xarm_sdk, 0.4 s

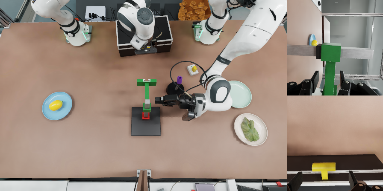R 216 16 170, -29 -2 -96, 9 -100 -1, 89. L 608 78 254, -6 -100 -1, 0 -1 100, 45. Camera 820 19 943, -33 -1 -94, 0 100 -1
right.set_servo_cartesian([216.3, 16.2, 170.0, -179.5, 17.1, 5.4])
right.set_gripper_position(850)
left.set_servo_cartesian([607.5, 78.4, 254.1, 90.7, -0.1, -3.5])
left.set_gripper_position(430)

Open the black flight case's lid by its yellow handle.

right.set_servo_cartesian([209.9, 25.8, 163.5, -180.0, 20.1, 5.9])
left.set_servo_cartesian([607.6, 78.4, 254.2, 90.7, -0.1, -3.4])
left.set_gripper_position(431)
